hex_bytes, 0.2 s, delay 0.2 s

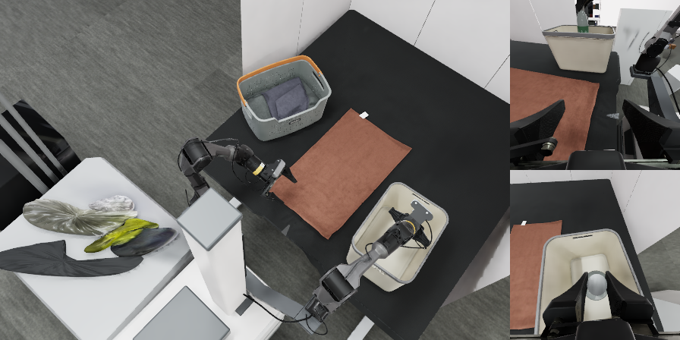R 564 1461 540, 49 76 43, 66 0 -75, 28. L 136 1570 713, 77 44 -47, -51 -1 -86, 100. Camera 1751, 1 89 46, 100 -1 0

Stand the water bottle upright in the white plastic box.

6A180197E800800800FFF80080080080080080000B
